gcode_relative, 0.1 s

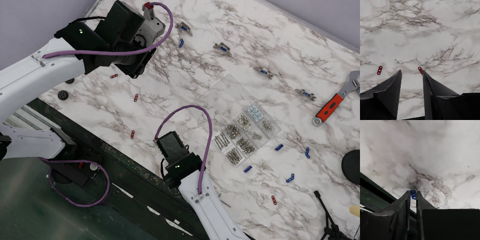R 123 -68 17, -2 -3 -100, 92 -39 -1, 9. L 324 241 122, 45 -9 -89, -20 -98 0, 29. Camera 149 -12 770, 15 10 -98, 52 -85 -1

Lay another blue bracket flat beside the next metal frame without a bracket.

T1 G91 G1 X0.2 Y0.2 Z-0.9 A-0.2 B0.0 C0.0 S0.0
T2 G91 G1 X0.0 Y0.0 Z0.0 A0.0 B0.0 C0.0 S29.7
